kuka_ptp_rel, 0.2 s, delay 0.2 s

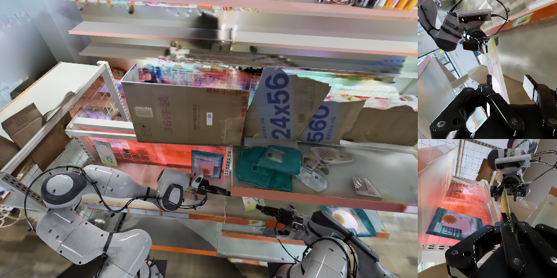R joints 53 -83 -133 -167 -4 139 -55, 293 -199 165, 24 95 19, -29 -11 95, 8. L joints -116 -64 96 -160 15 182 1, 334 -36 222, -3 -90 -43, 41 38 -83, 53. Camera -94 75 1138, 65 -1 -76, 2 -100 3

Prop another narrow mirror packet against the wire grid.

R: PTP_REL {A1 0.26, A2 0.27, A3 0.20, A4 -0.01, A5 0.83, A6 0.03, A7 -0.58}
R: GRIP(0.3)
L: PTP_REL {A1 -0.73, A2 -0.49, A3 0.29, A4 0.08, A5 -0.35, A6 0.63, A7 -0.19}
L: GRIP(53.4)
